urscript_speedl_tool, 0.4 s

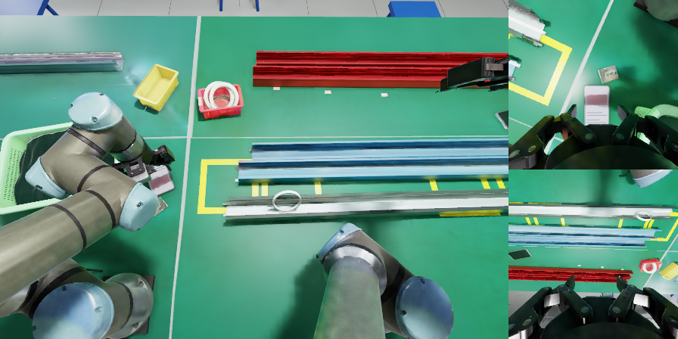R 384 351 309, -2 89 45, -100 0 -4, 88. L -283 692 269, 0 100 0, -90 0 -43, 87. Camera 755, 2 93 38, 100 -2 0

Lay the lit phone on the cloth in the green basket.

speedl(in_tool([0.000, 0.000, 0.000, 0.00, 0.00, 0.00]), a=5) # right
rq_move(0) # right
speedl(in_tool([0.044, -0.001, 0.082, 0.00, 0.00, 0.00]), a=5) # left
rq_move(1) # left
